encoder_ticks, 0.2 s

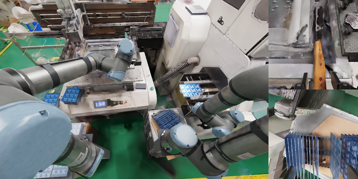R joints -142 -110 -150 -12 110 10, 154 -567 135, 25 25 -94, -85 -41 -33, 88. L joints -118 -95 -112 -35 106 -28, 500 -21 442, 53 4 -85, 8 -100 1, 44. Camera -92 -32 998, 55 -6 -83, -7 -100 2
432,794,339,1908,3301,2164,88,710,971,769,1651,3256,1726,44

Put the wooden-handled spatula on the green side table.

432,794,339,1908,3301,2164,87,713,958,767,1666,3255,1729,44
